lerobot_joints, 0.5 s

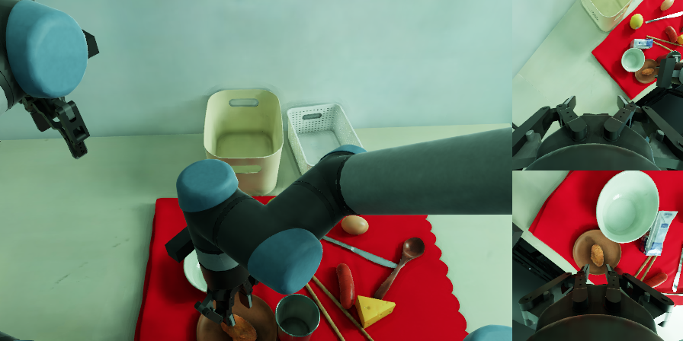R joints -137 -91 133 -125 -90 -4, 164 41 107, -10 -10 -99, 73 -68 0, 34. L joints -204 -117 116 -90 -89 18, 332 297 348, 3 1 -100, -67 -74 -3, 85. Camera -163 23 788, 69 -3 -73, -4 -100 0
{"right_j1.pos": -136.7, "right_j2.pos": -90.8, "right_j3.pos": 133.3, "right_j4.pos": -124.7, "right_j5.pos": -90.4, "right_j6.pos": -4.0, "right_grip.pos": 40, "left_j1.pos": -203.6, "left_j2.pos": -117.3, "left_j3.pos": 116.1, "left_j4.pos": -90.0, "left_j5.pos": -88.9, "left_j6.pos": 18.2, "left_grip.pos": 100}

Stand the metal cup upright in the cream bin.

{"right_j1.pos": -138.5, "right_j2.pos": -108.8, "right_j3.pos": 148.2, "right_j4.pos": -129.9, "right_j5.pos": -97.0, "right_j6.pos": -2.5, "right_grip.pos": 40, "left_j1.pos": -203.6, "left_j2.pos": -117.3, "left_j3.pos": 116.1, "left_j4.pos": -90.0, "left_j5.pos": -88.9, "left_j6.pos": 18.2, "left_grip.pos": 100}
